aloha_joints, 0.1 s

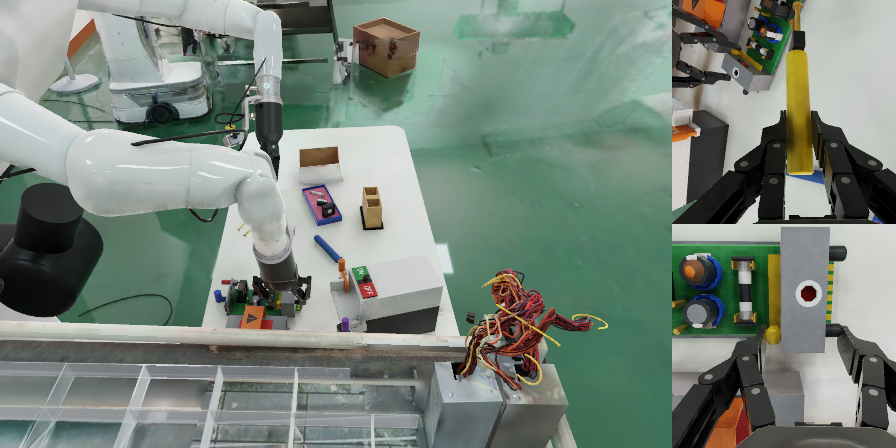R joints 97 -78 -81 32 -93 -68 16, 463 -84 37, 2 26 -97, 100 3 3, 54. L joints -90 48 71 -50 58 74 78, 396 143 150, 6 -67 -74, -42 65 -63, 18. Camera 623 -801 876, -5 77 -64, 100 6 -1
[-1.575, 0.832, 1.240, -0.868, 1.010, 1.297, 1.356, 0.18, 1.695, -1.361, -1.417, 0.566, -1.619, -1.194, 0.282, 0.54]

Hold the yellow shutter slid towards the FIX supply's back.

[-1.595, 0.822, 1.281, -0.881, 0.965, 1.269, 0.908, 0.00, 1.695, -1.361, -1.417, 0.566, -1.619, -1.194, 0.282, 0.42]
